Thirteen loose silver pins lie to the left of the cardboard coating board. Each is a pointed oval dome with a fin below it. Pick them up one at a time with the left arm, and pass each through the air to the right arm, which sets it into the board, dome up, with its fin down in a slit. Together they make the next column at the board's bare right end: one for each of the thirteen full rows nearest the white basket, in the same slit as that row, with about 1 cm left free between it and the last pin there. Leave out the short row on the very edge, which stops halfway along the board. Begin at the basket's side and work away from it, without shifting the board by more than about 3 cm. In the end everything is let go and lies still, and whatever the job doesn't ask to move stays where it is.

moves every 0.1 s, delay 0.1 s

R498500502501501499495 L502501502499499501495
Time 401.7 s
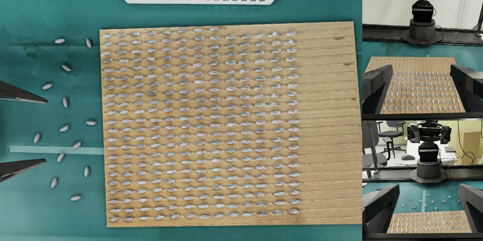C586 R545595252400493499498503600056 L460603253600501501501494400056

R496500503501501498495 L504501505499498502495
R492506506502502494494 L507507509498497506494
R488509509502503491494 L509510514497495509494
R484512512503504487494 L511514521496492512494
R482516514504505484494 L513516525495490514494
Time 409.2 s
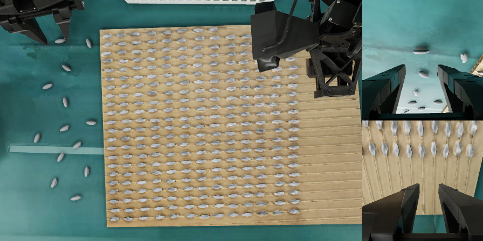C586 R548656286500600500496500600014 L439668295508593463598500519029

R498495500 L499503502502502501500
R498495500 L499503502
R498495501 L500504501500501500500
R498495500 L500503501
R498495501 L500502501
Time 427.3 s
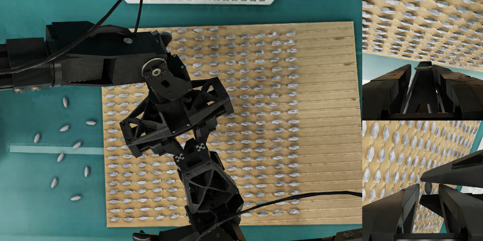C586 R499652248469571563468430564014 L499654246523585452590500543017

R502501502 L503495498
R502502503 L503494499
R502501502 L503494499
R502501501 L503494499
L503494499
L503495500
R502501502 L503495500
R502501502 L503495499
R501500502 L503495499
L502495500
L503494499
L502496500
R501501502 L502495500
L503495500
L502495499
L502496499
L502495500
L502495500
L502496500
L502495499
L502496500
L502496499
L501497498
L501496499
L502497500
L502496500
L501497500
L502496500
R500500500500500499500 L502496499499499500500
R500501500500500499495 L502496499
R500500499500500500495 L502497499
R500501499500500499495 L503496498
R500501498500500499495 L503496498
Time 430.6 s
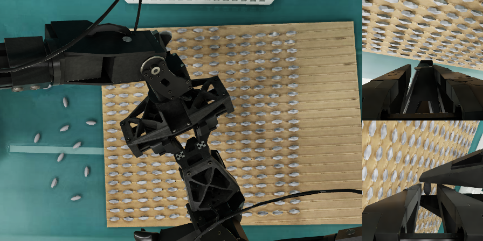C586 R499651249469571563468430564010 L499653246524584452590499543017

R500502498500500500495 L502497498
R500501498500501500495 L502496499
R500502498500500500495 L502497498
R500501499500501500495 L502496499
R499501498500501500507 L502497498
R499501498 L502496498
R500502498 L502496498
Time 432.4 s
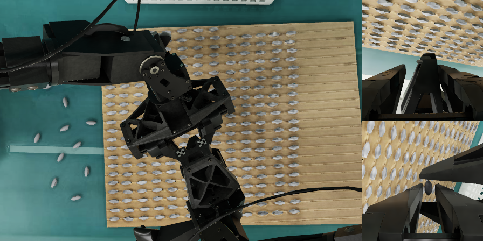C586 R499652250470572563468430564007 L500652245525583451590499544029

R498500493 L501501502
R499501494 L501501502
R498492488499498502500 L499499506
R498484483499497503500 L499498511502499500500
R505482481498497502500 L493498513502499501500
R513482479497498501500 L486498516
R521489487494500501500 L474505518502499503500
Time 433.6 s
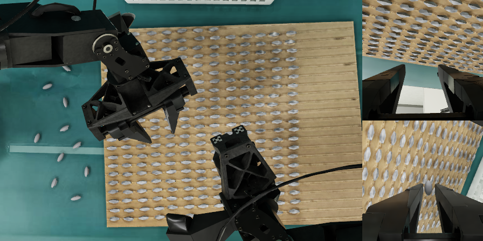C586 R512649252473580554471440575007 L485652253524586454590498544029

R526508514488503501500 L458518517503500504500
R526509515488503500500 L457518518503500504500
R517506509493501500500 L470514513502500504500
R516506509493501501500 L470514512502500504500
R519508511491501501500 L464516512502501504500
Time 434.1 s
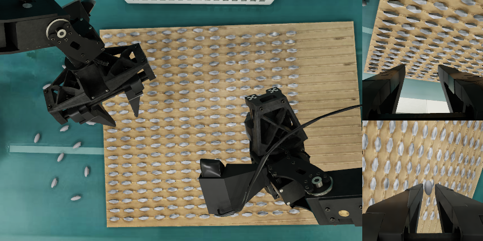C586 R523653260476587542477453585007 L470655260522588458590498543029

R523510518489503501500 L458517516503500504500
R523510523488504501500 L456518517503499505500
R522510523488503501500 L455518516502500505500
R521511522488503502500 L455518516502500505500
R521511524488504502500 L456518515502500505500
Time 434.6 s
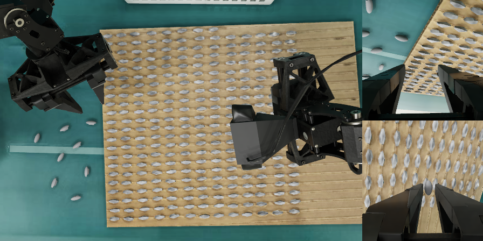C586 R534657272477593528482468593007 L454660266521590462590498543029

R520511526488504503500 L456518514502500504500
R519511527488504503500 L457517513501501504500
R517512528488504503500 L461517511501500505500
R517513527488505502500 L465517508500500505500
R516513527488505502500 L469516507500500504500
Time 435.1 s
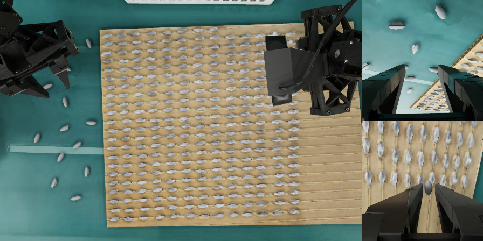C586 R543661285475596515488481597007 L441663272519592466590497543029

R513513526489505503500 L474518504499501504500
R509512523490504503500 L480518502498500504500
R505510519492503503500 L483519498498500504500
R499507508494502501500 L487516497497500505500
R496507506496501501500 L490513496497500504500
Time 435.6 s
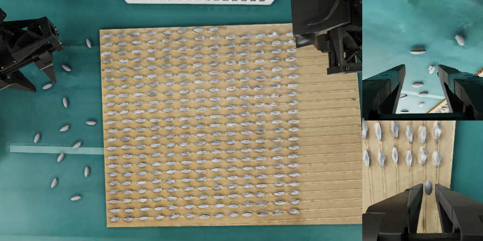C586 R550665297473596504495494600007 L434667275519593468590496543029

R496509505497499501500 L491512496497501504500
R497509505 L491512496497501504500
R497508502 L491511496497500504500
R496508497498499500500 L491510496497500504500
R496507496 L491510496497500504500
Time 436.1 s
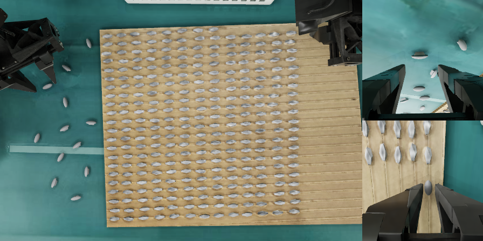C586 R551667300472596502496497600007 L434668275519593468590497543029

R497506496 L494508497498500503500
R497505497 L496506498498501502500
R496503497499499500500 L495506498498501502500
R495500497500499501500 L495507498498501503500
R495500497 L494506498498500503500
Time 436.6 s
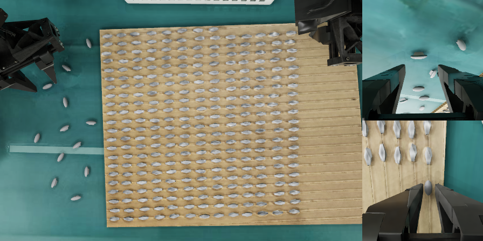C586 R551668300472596501496498600007 L434668275519593468590496543029

R496501497 L494506498498501503500
R496501497 L494507498498500503500
R496501496 L494506498498500503500
R495500497 L495506499499500503500
R496501496 L494506498498500503500
R496501497 L495506498498501503500
R496501496 L494507498498501503500
R496501496 L494507498498501503500
R496501497 L495506498498500503500
R496501496 L495506498498500503500
R496500496 L495506498498500503500
R496501496 L495507498498501503500
R496501497 L495507498498501503500
R496501496 L495507498498500503500
R496500497 L495506499498500503500
R496501497 L494507498498501503500
R495500497 L495507498498501503500
R496501496 L494507498498501503500
R496501497 L495507498498500503500
R496501497 L495507498498500503500
R496501496 L494507498498501503500
R496501497 L494507498498501503500
R496501497 L495506498498500503500
R496501497 L495506498498501503500
R496503496 L493509496497501504500
R497505496499498500500 L493511494496501504500
R496506497 L492514493495501505500
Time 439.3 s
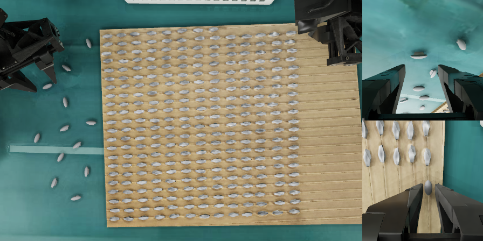C586 R550667300471596502496497600006 L434669275519593468590497543029

R497508496 L492517493494501505500
R497508496 L492515494495501505500
R497507496 L493514495496502504500
R498508496 L493515495496502504500
R498508496 L493514496497501504500
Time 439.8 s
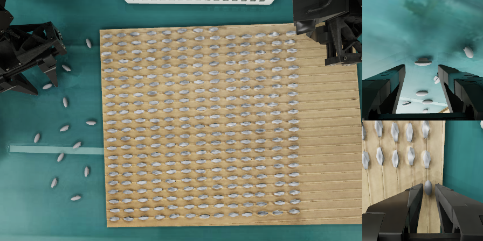C586 R550669300471596502496497600006 L433672274516592464591500542029

R499508496498499499500 L493513496497501504500
R498508496 L493512496497501504500
R499508495 L494511495497501503500
R499506496 L493509496497501503500
R498503497 L493509495497501503500
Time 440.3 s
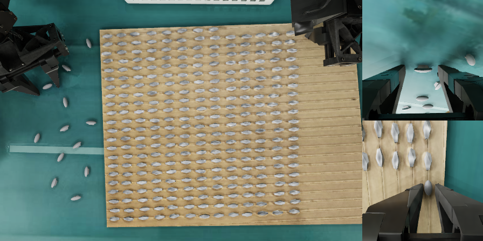C586 R550670300471596501496498600006 L434673274516592464591501542029

R498502497 L493509495497501504500
R498502497 L493509496497500504500
R497502498 L492509495497501504500
R498502499 L493508496497501503500
R498502499 L493508496497501504500
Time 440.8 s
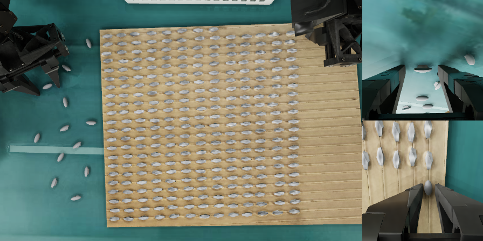C586 R550670300471596500495498600006 L434673274516592464591500541029

R497502499 L492509495497501504500
R497501499 L492509495497500504500
R498502498 L493509496497501504500
R498502498 L492509495497501504500
R497502499 L493508496497500504500
R498502498 L492509495497500504500
R498502498 L493508496497500504500
R497502498 L493508495497501504500
R497501499 L493508496497501503500
R497501499 L492509496497501504500
R497502498 L492509495497500504500
R497502498 L493509496497500504500
R497501498 L492509495497501504500
R498502498 L493508495497501504500
R497502498 L492509495497501504500
R497502499 L492509495497501504500
R497502498 L492509495497501504500
R497502498 L492509495497500504500
R497501499 L492509495497500504500
R497501498 L493508495497501504500
R497502498 L493508496497501504500
R497502499 L493508496497501504495
R498502498 L493509496497500504495
R498503498 L492509496497500504494
R498503498 L492509495497501504494
R499505497 L492509495497501504494
R499505498 L492508496498501504494
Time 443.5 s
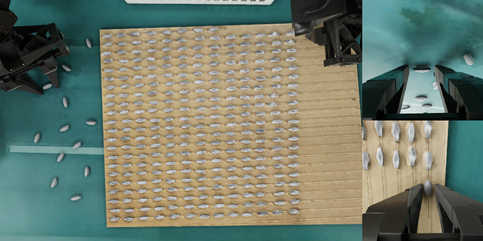C586 R550670300471596500496498600006 L434673274517592464591500542021

R499504498 L491509495497501504494
R500504497 L491509495497501504494
R499502498 L491509495497501504494
R499500498 L491508495497501504495
R499501498 L491508495497501504507
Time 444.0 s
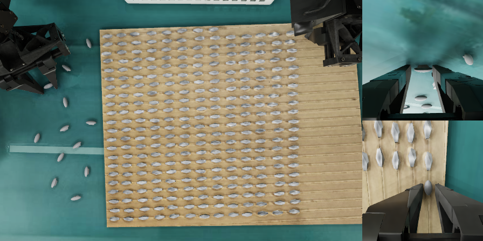C586 R550670300471596500495498600006 L434673274517592464591500542017

R498500498 L492508496498501504500
R498500499 L492508496498501504500
R498501499 L492508495498501504500
R497500499 L491508496498501504500
R497500499 L492507496498501504500
R497500499 L492508496498501504500
R498501498 L492508496498501504500
R498501499 L492508496498501504500
R497500499 L492508495497501504500
R497499499 L492508495497501504500
R497500499 L492508495497501504500
R498500499 L492508496498501504500
R498500498 L492507496498502503500
R498500499 L492508495498502504500
R498500499 L492508496498501504500
R498500499 L492508495498501504500
R498501498 L492508496498501504500
R497500499 L492508496498501504500
R498500500 L492508496498501504500
R498500499 L492508496498501504500
L492508496498501504500
R498500499 L492508496498501504500
R498500499 L492508495498501504500
R498500500 L491508495497501504500
R499501499 L492508495498501504500
R498500499 L492508496498502504500
R498502499 L492508496498501504500
R499503498499499500500 L492508496498501504500
R500505497 L492508496498501504500
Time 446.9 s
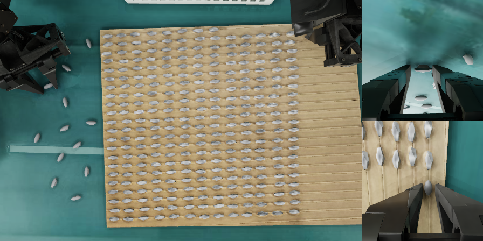C586 R550670299471596500495499600006 L434673274517592464591500542017

R500505498499499499500 L491508495497501504500
R500505498 L491508495497501504500
R500505498 L492508495498501504500
R500503498 L492508495498501504500
R499501499500499499500 L492508496498501504500
R499502498 L492508495498501504500
R499501499 L492508495498501504500
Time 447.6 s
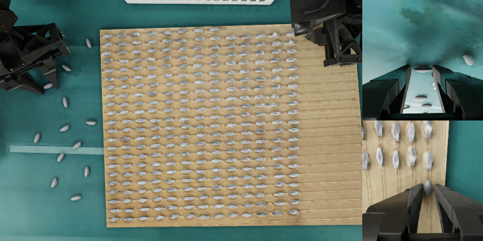C586 R550670299471596499495499600006 L434673274517592464591500542017

R499502499 L492508495498501504500
R499502499 L491508495498501504500
R499502499 L492508496498501504500
R499502499 L492508496498501504500
R499501499 L492507496498501503500
L492508496498501504500
R499502499 L492508496498501504500
R498501499 L492508495497501504500
L492508495498501504500
R499501499 L491508495498501504500
R499502499 L491508496498501504500
R499501499 L492508496498501504500
R499502499 L491508495498502504500
R499502498 L492508495498501504500
R499501499 L492508495498501504500
R499501499 L492508496498501504500
R499502499 L491508495497501504500
R498501499 L491508495498501504500
R498501500 L491508495498501504500
R499501499 L491508495498501504500
R499502498 L492508496498501504500
R499502499 L492508495498501504500
R499502499 L492507495498501504500
R499501499500499500514 L492508496498501504500
R499502498 L492508496498501504500
R499502499500500500496 L491508495497501504500
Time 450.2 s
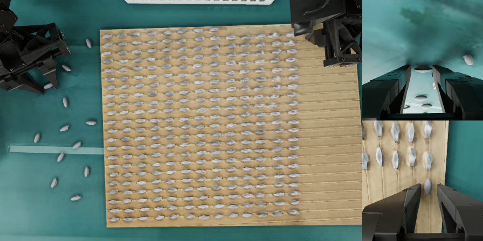C586 R550670299472596500495499600015 L434673274517592464591500542017

R499502498500500500494 L492508496498501504500
R500502498 L492508495498501504500
R499502498 L492508495498501504500
R499502498 L492508495498501504500
R500502497 L492508495497501504500
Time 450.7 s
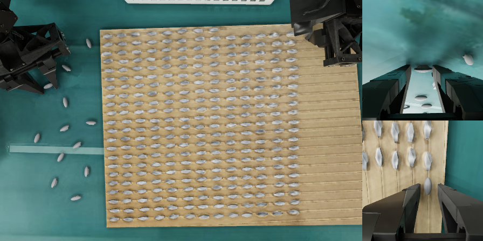C586 R550670300471596500495499600012 L434673274517592464591500542017

R499502498 L492508496498501503500
R499501498 L492508496498501504500
R499502498 L492508495498501504500
R499497499 L494503497498501503500
R499492501 L497497499499500502500
R495483497502499500500 L500489497
R491475493504498501500 L506481496
R486476481506496500500 L518481494499501501500
R483481471508495498500 L527485491
R477484467511494498500 L534490489499501500500
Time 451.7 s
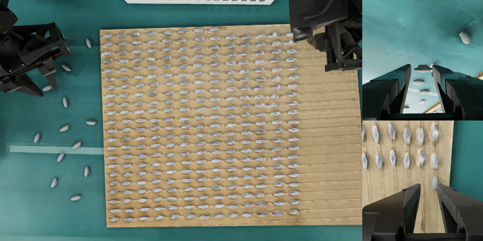C586 R548664296473596503495496600012 L437667272515591462591503542017

R475487466512493499500 L537494488
R474488468512493499500 L536497489
R474489469512493499500 L537497489498500500500
R473490469513493499500 L538497488
R473491468513492498500 L539496489
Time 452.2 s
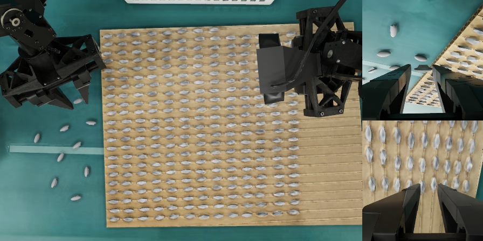C586 R539660281477596517489481597012 L452664266516591461591502542017

R474493469512492498500 L539496489499500500500
R472492469512493499500 L540497487
R472491470512494499500 L538497487499500500500
R471490471513494499500 L539496488
R470490471513493500500 L540496487499500499500
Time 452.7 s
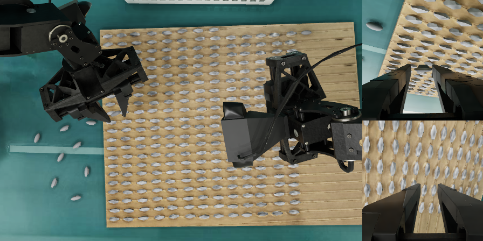C586 R528656268478592532481464591012 L469661260517590460591502542017

R471490472512494501500 L539496488
R470489472512494501500 L540496487498500499500
R468489473513494501500 L541495487
R470489475512494501500 L538496488
R468488473512494502500 L534496490
